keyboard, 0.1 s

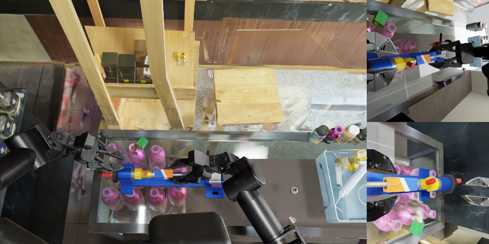R -17 1243 308, -77 63 -1, 1 2 100, 40. L -207 1171 328, 75 64 -14, -18 0 -98, 28. Camera 1342, 2 92 39, 100 -2 0

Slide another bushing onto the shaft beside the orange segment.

R> d9 r7 L> x1
